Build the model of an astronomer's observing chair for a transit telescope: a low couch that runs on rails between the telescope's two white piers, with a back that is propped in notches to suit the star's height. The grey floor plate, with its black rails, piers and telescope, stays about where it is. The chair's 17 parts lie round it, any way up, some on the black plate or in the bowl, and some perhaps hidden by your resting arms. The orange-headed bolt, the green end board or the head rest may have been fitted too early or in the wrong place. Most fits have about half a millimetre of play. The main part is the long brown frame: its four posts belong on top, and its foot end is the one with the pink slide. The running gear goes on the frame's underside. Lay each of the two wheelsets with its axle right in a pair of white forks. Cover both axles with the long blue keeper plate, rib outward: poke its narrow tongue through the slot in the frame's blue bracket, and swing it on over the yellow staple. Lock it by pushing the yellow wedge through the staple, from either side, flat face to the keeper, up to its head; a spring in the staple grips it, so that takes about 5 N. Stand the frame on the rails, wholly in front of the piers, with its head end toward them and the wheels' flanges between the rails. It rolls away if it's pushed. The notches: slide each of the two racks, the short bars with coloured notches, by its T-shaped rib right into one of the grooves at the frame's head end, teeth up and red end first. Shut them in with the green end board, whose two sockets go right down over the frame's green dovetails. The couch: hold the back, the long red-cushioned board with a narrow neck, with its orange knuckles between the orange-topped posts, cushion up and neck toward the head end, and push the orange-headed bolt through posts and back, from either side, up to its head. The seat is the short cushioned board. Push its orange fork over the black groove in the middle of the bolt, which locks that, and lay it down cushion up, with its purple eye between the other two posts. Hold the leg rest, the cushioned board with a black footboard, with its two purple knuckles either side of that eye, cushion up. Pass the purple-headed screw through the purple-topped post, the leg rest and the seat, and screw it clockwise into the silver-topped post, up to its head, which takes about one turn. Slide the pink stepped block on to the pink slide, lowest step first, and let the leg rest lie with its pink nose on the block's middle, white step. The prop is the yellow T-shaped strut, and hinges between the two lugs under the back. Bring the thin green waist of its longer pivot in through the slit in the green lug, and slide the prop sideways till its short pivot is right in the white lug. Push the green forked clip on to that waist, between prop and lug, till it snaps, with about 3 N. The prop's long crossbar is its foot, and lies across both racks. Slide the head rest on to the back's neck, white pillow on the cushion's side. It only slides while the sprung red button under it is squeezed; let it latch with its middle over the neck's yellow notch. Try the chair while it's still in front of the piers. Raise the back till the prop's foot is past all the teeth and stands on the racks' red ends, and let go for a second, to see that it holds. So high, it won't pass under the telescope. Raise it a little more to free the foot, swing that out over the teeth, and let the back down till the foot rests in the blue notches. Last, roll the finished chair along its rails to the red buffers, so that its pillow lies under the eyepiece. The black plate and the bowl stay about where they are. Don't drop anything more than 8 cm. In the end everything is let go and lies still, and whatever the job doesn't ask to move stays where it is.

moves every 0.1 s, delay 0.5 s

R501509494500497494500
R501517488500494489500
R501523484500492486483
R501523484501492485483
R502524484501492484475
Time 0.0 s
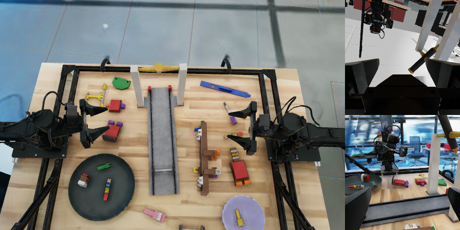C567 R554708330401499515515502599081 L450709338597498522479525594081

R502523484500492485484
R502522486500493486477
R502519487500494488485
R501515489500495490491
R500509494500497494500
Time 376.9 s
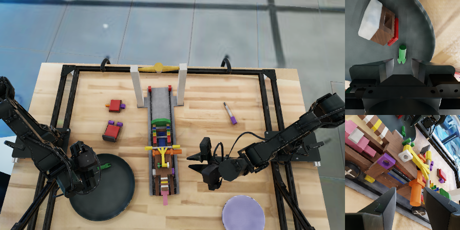C567 R520727302414548519478433571028 L434749303545588518461501592031

L503506501
L503506501
L503506501
L503505500
L502504501
L502504501
L502504501
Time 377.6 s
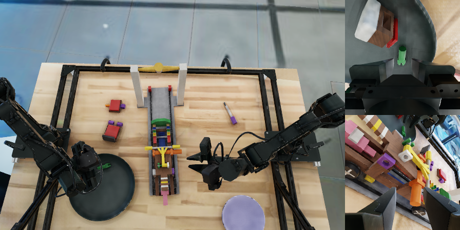C567 R520727302414548519478433571028 L435751304545588518461501592031

L502504500
L502504501
L502504501
L503504501
L502505501
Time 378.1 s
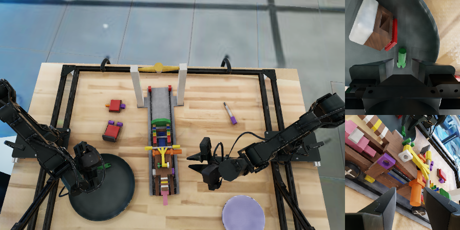C567 R520727302414548519478433571028 L436753304545588518461501592031

L502505501
L502503500
L501501500500501500470
L500501500500501500470
L500501501500500500482
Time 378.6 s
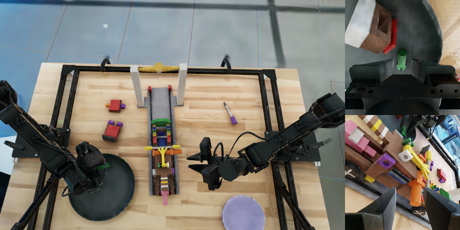C567 R520727302414548519478433571028 L437756305545588518461501592031

L500500500500500500489
L500500500500500500489
L499500500500500500489
hold
hold
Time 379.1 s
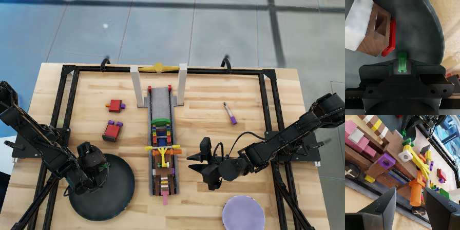C567 R520727302414548519478433571028 L437756305545588517462501593012

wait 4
L500494500
L500488500
L501485499
L501488500
L502490499502507500490
L501492499505514501490
L503491498507518501490
L505490498507518501490
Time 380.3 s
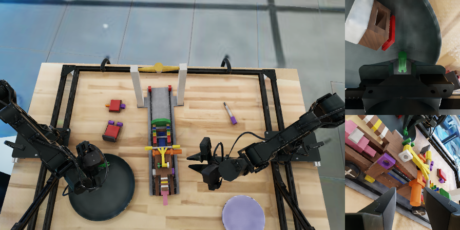C567 R520727302414548519478433571028 L437753305545588518462501593012

L506490498508518501490
L507490497508519501490
L508489498508519500490
L510489497508519499490
L510489497508518499490
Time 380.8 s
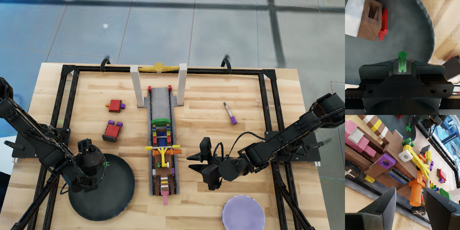C567 R520727302414548518478433571028 L438749305547587515483493598012

L511489497508517499490
L507493498505511500490
L508493498505510499490
L510491498506512499490
L509492498506512499490
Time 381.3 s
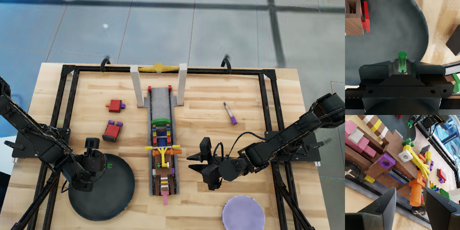C567 R520727302414548518478433571028 L442744303551585510515479597012

L509492498506511499490
L510491498507512499490
L510492498506511499490
L510492498506511499490
L511492498507512499490
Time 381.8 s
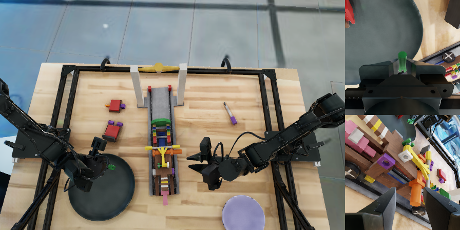C567 R520727302414548518478433571028 L446740303554584508535469588012

L511491498507512499490
L512492499507511499490
L512492499507511498490
L512492498507511498490
L512492498507511498490
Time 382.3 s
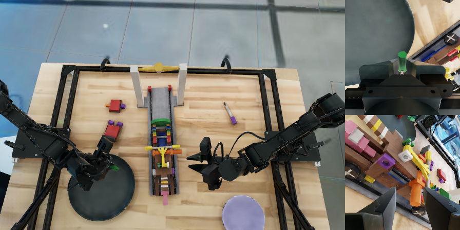C567 R520727302414548518478433571028 L451736302557582505551460576012

L513491499508512498490
L512492499507511499490
L512492499508511498490
L512493499508511498490
L512492499508511498490
